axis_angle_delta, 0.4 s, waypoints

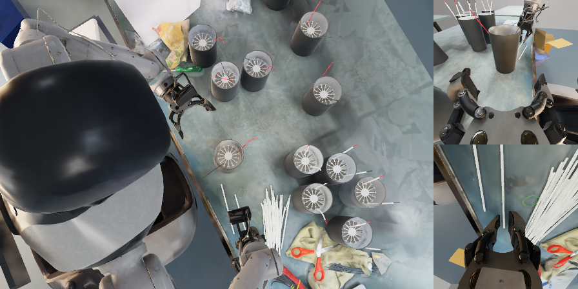R 253 -291 12, 5 25 -97, 98 -18 0, 18. L 266 86 106, 27 -95 -14, -96 -28 0, 120. Camera 205 -158 1266, 7 14 -99, 90 -44 0

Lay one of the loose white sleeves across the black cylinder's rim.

right position: 0.3 0.2 0.0; rotation: 0.59 0.79 0.16 0.3; gripper: 1.8
left position: 0.0 0.0 0.0; rotation: 0.85 0.01 -0.52 0.1; gripper: 12.0
